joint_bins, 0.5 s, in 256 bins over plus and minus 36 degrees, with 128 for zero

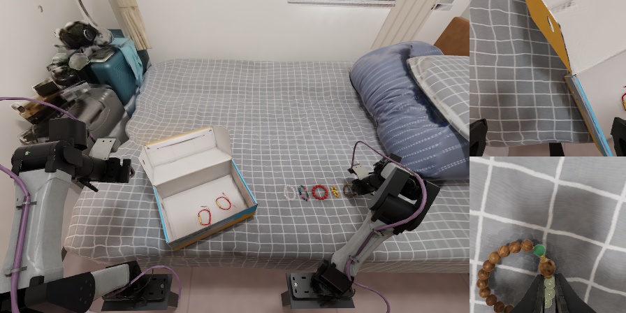R joints -40 121 85 -41 -11 -53, 363 -569 39, 29 -1 -96, 24 -97 8, 7. L joints 13 73 90 -80 7 12, 268 350 308, 47 -1 -88, -1 -100 0, 90. Camera -82 -6 821, 63 -2 -78, -1 -100 1

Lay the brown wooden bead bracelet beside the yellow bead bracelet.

128 128 128 129 128 128 0 128 128 128 128 128 128 255
